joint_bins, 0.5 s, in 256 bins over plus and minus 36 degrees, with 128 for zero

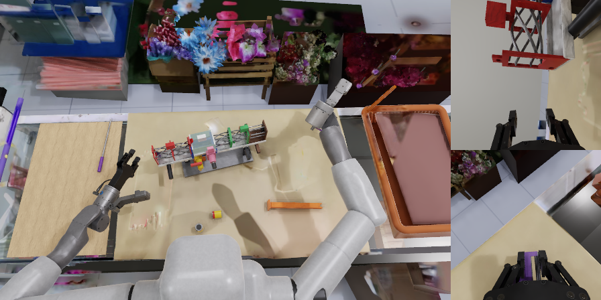R joints 81 47 -77 -62 130 31 -69, 636 -455 90, 46 -41 -79, -63 -77 3, 20. L joints -97 95 130 -119 5 0 22, 470 283 117, 90 -41 -11, -17 -13 -98, 43. Camera 41 -40 1125, 40 -1 -92, -3 -100 -1

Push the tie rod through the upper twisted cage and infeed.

128 128 128 128 128 128 128 0 125 130 126 130 106 134 124 150
